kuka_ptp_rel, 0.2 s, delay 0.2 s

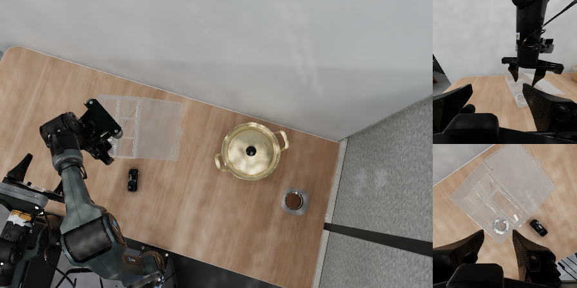R joints 41 107 -80 -7 66 77, 283 78 102, 12 -5 -99, -50 -87 -2, 54. L joints 1 1 1 -2 19 6, 178 161 159, 98 3 -20, 3 -100 -4, 100. Camera 221 -277 1121, 14 5 -99, 31 -95 0

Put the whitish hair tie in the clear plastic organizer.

END
